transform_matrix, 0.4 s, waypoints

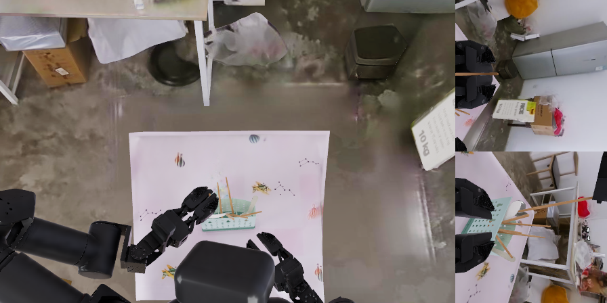R 268 -77 217, 77 54 -34, 57 -82 0, 21. L 348 53 389, 72 -66 -22, -69 -72 -11, 4. Camera 0 -6 1359, 44 1 -90, 0 -100 -1
right matrix: 0.279 0.570 0.773 0.268 0.190 -0.822 0.537 -0.077 0.941 -0.003 -0.338 0.217; gripper: 0.021
left matrix: 0.088 -0.686 0.722 0.348 -0.230 -0.719 -0.655 0.053 0.969 -0.109 -0.221 0.389; gripper: 0.004

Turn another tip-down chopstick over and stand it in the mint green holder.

right matrix: 0.279 0.570 0.773 0.268 0.190 -0.822 0.537 -0.077 0.941 -0.003 -0.337 0.218; gripper: 0.022
left matrix: 0.115 -0.496 0.860 0.351 -0.164 -0.864 -0.476 0.053 0.980 -0.087 -0.181 0.347; gripper: 0.000
